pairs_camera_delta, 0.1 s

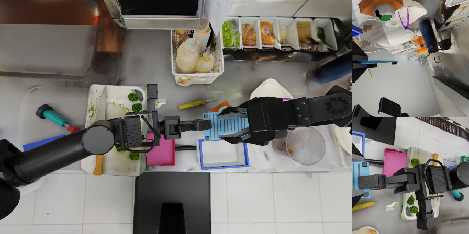R 120 22 417, -61 16 78, -9 -99 14, 41. L 86 21 500, 100 -8 1, 2 13 -99, 4. Camera 707, 1 -14 -99

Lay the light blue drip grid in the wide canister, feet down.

R: position x=+8 y=-5 z=+4 rotation rx=-0.5 ry=-1.0 rz=+0.2 grip=+26 | L: position x=-1 y=-1 z=+1 rotation rx=+3.5 ry=-0.5 rz=+0.1 grip=-1
